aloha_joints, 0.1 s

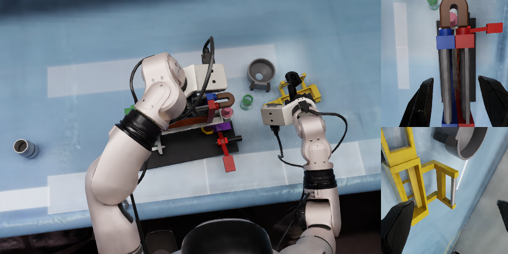R joints -32 -31 -3 11 -72 -7 55, 403 -249 92, 75 -8 -65, 65 23 72, 83. L joints -121 28 -92 41 -41 47 -82, 341 14 246, 3 -25 -97, -100 -10 -1, 47. Camera 86 37 952, 28 -3 -96, -10 -100 0
[-2.120, 0.493, -1.601, 0.719, -0.723, 0.829, -1.430, 0.56, -0.558, -0.544, -0.051, 0.201, -1.251, -0.117, 0.957, 0.99]

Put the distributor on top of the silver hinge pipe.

[-2.120, 0.493, -1.601, 0.719, -0.723, 0.829, -1.430, 0.58, -0.581, -0.539, -0.034, 0.235, -1.288, -0.093, 0.949, 1.00]
